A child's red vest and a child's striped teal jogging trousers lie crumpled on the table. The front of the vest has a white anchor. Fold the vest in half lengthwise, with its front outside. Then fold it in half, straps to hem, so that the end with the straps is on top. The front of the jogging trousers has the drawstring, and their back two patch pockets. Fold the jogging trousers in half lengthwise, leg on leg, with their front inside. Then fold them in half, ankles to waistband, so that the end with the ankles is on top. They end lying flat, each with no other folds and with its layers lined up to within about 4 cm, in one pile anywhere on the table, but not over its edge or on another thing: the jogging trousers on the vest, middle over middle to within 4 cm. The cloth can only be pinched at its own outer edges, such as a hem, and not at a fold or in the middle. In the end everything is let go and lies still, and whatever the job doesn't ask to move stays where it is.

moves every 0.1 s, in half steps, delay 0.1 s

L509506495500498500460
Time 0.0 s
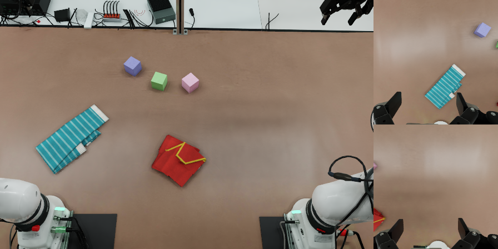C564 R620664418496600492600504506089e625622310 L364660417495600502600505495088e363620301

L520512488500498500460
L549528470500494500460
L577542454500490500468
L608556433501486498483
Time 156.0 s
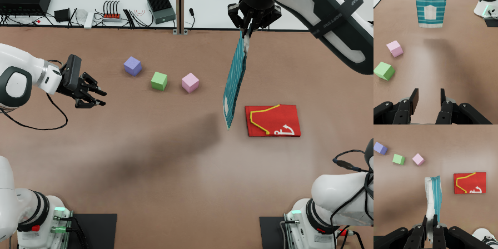C564 R543639387495600504600505500012e612621302 L425717378572570503503500400039e314634282

R597544539490498490490 L513508551499502489500
R594544514492498488490 L512508540498502490500
R587548500492500488490 L511508532498502493500
R582554497492502488490 L511508524499502494500
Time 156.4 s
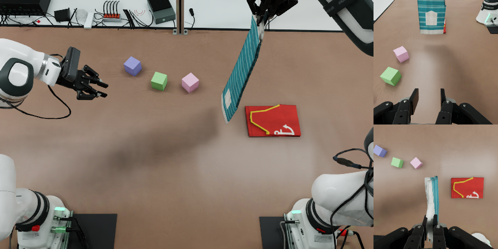C564 R552637391494600504600505503012e614621303 L425717385575566503503500400039e313635289

R567560497490504487490 L510508516
R554562500492504488490 L511508509
R539564503490504490490 L512508504
R529562505489502491490 L512510502
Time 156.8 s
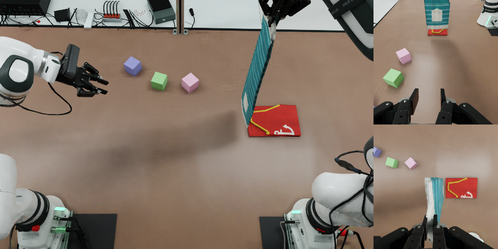C564 R558637389497600505600503502012e613620298 L425717387576565503503500400039e312635291

R525560507489502494490 L510510500
R524558509489502494490 L510510500
R524556509489502494490 L510510500
R524556509489504494490 L510510500
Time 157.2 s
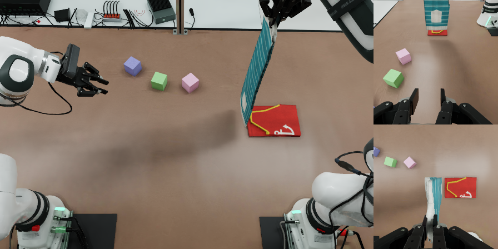C564 R558638389498600504600502503012e613620297 L425717387576564502503500400039e313635292

R519552508489502494490 L507506501
R513542503493502497490 L503504500
R506526499495500496490
R502512497
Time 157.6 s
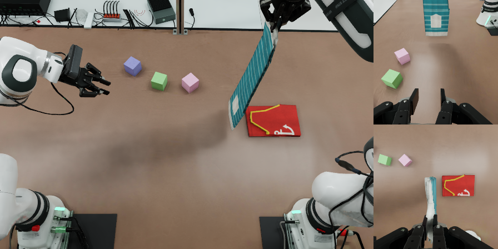C564 R561644391499600500600501501012e613620297 L427718387576565502502500400039e313635293

R499502494
R498496496
R498496499
hold
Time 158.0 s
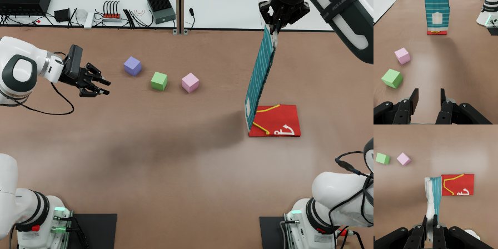C564 R561645390500600501600500501012e613620296 L427718387576565502502500400039e314635293

hold
hold
hold
hold
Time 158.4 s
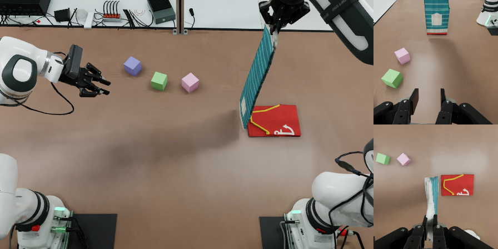C564 R561644390500600501600500501012e613620296 L427718387576565502502500400039e314635293

hold
hold
hold
hold
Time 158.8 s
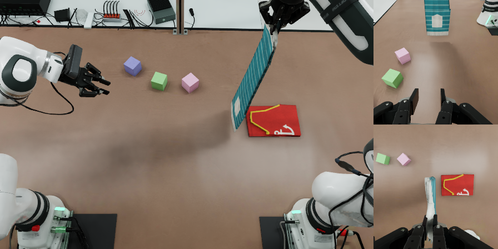C564 R561644390500600501600500501012e613620296 L426718387576565502503500400039e313635293

hold
hold
hold
hold
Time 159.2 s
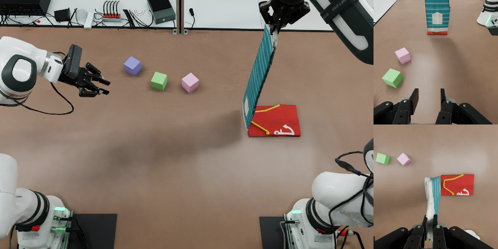C564 R561645390500600500600500501012e613620296 L426718387576565502503500400039e313635293

hold
hold
hold
hold
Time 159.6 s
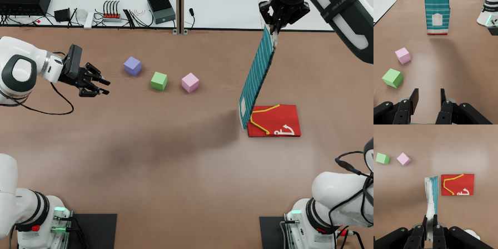C564 R561645390500600500600500501012e613620296 L426718387576565502503500400039e313635293

hold
hold
hold
hold
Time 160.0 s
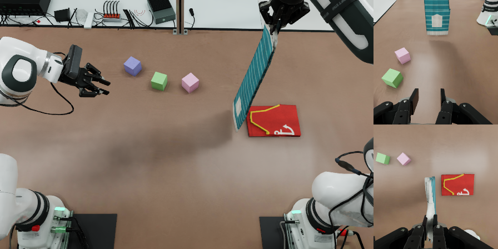C564 R561645390500600500600500502012e613620296 L426719387576565502502500400039e313635293

hold
hold
hold
hold
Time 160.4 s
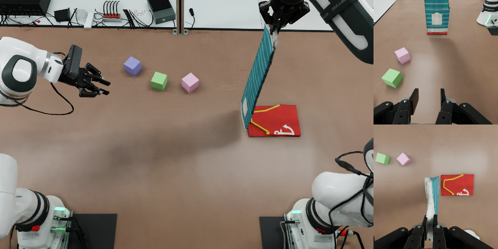C564 R561645390500600501600500502012e613620296 L426719387576565502502500400039e313635293

hold
hold
hold
hold
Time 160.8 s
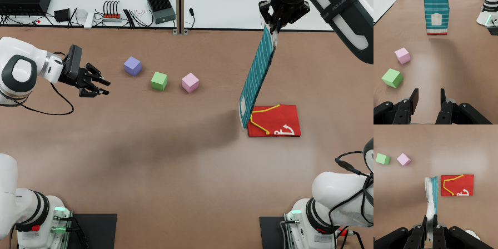C564 R561645391500600501600500502012e613620297 L426718387576565502502500400039e313635293

hold
hold
hold
hold
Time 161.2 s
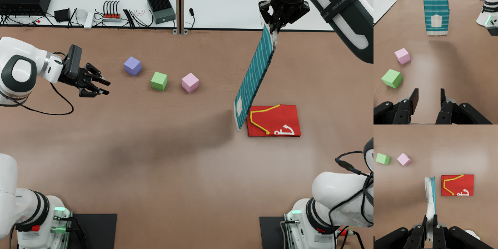C564 R561645391500600501600500502012e613620297 L426718387576565502502500400039e313635293

hold
hold
hold
hold
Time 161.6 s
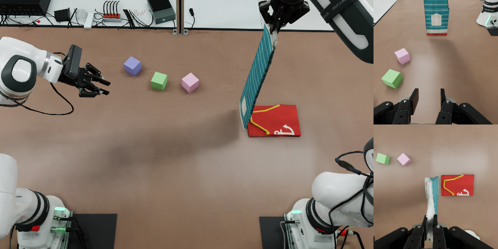C564 R561645391500600501600500502012e613620297 L426718387576565502502500400039e313635293

hold
hold
hold
hold
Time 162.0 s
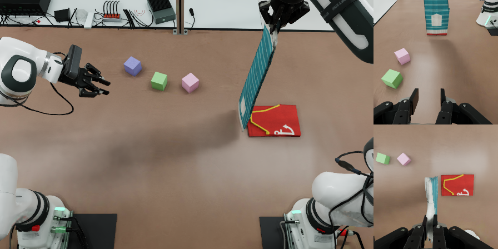C564 R561645390500600500600500502012e613620297 L426718387576565502502500400039e313635293

hold
hold
hold
hold
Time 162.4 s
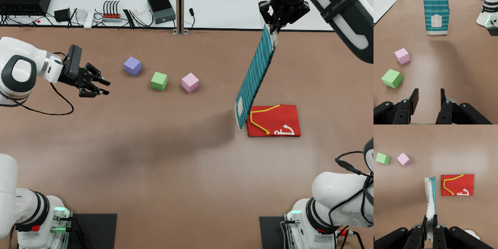C564 R561645390500600500600500502012e613620297 L426718387576565502502500400039e313635293

hold
hold
hold
hold
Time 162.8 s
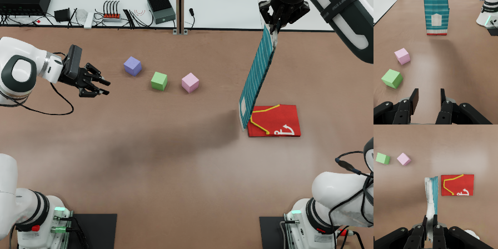C564 R561645390500600500600500502012e613620297 L426718387576565502502500400039e313635293

hold
hold
hold
hold
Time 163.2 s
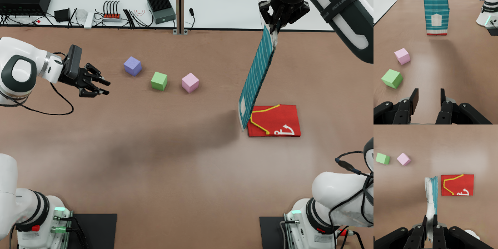C564 R561645390500600500600500502012e613620297 L426718387576565502502500400039e313635293

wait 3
R503500500
R504502501
R511506506
R517510508
R526518513
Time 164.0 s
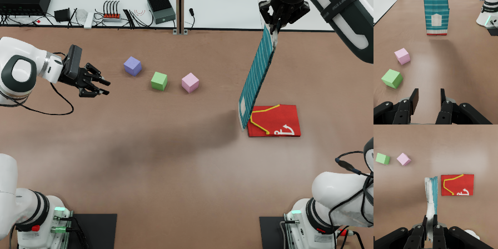C564 R561645391500600500600500501012e614620297 L426718387576565502502500400039e313635293

R533524516
R542534518
R547540517
R556546517
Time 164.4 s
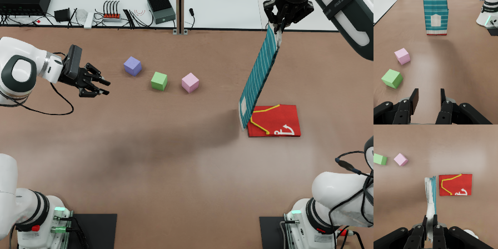C564 R566647393501600499600499501012e614620297 L426718387576565502502500400039e313635293

R564548510
R568550501
R570552492
R572552486506502502490
